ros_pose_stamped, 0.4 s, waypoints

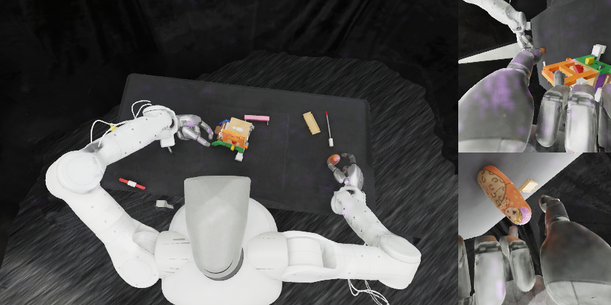R 384 -483 83, 69 36 -62, -47 88 -1, 58, tips -53 -63 201, -50 -132 202, -24 -78 98, -3 -82 92, 18 -87 80. L 403 65 268, -54 -63 -56, 77 -10 -64, 36, tips -47 71 198, -46 115 198, -25 75 101, -5 78 96, 15 80 86. Camera 42 -27 1288, 30 1 -96, 2 -100 -1
right_pose: {position: {x: 0.3836, y: -0.4827, z: 0.0825}, orientation: {x: -0.218, y: 0.874, z: 0.101, w: 0.423}}
right_gripper: {position: 0.0578}
right_thumb: {thumb_x: -0.0525, thumb_y: -0.0630, thumb_z: 0.2012}
right_index: {index_x: -0.0501, index_y: -0.1321, index_z: 0.2019}
right_middle: {middle_x: -0.0236, middle_y: -0.0780, middle_z: 0.0982}
right_ring: {ring_x: -0.0026, ring_y: -0.0816, ring_z: 0.0919}
right_little: {little_x: 0.0175, little_y: -0.0867, little_z: 0.0802}
left_pose: {position: {x: 0.4030, y: 0.0649, z: 0.2680}, orientation: {x: -0.571, y: -0.672, z: 0.471, w: 0.002}}
left_gripper: {position: 0.0357}
left_thumb: {thumb_x: -0.0466, thumb_y: 0.0707, thumb_z: 0.1980}
left_index: {index_x: -0.0457, index_y: 0.1148, index_z: 0.1980}
left_middle: {middle_x: -0.0254, middle_y: 0.0749, middle_z: 0.1006}
left_ring: {ring_x: -0.0052, ring_y: 0.0776, ring_z: 0.0960}
left_little: {little_x: 0.0152, little_y: 0.0804, little_z: 0.0858}

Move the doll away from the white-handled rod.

right_pose: {position: {x: 0.3697, y: -0.4959, z: 0.0720}, orientation: {x: -0.201, y: 0.883, z: 0.092, w: 0.413}}
right_gripper: {position: 0.0605}
right_thumb: {thumb_x: -0.0525, thumb_y: -0.0631, thumb_z: 0.2012}
right_index: {index_x: -0.0500, index_y: -0.1318, index_z: 0.2018}
right_ring: {ring_x: -0.0027, ring_y: -0.0817, ring_z: 0.0918}
left_gripper: {position: 0.0385}
left_thumb: {thumb_x: -0.0464, thumb_y: 0.0712, thumb_z: 0.1978}
left_little: {little_x: 0.0152, little_y: 0.0805, little_z: 0.0857}
